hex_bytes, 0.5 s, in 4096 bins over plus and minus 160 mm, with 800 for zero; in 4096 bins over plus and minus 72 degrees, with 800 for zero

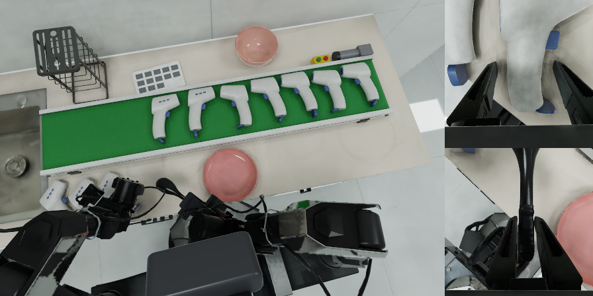R -70 739 28, -56 74 39, 59 2 81, 15. L -308 826 39, -33 91 25, 57 -1 82, 59. Camera 855, 0 97 25, 100 0 0

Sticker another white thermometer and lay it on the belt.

800800800800800800FFF7DD81584D7F1806807FE1
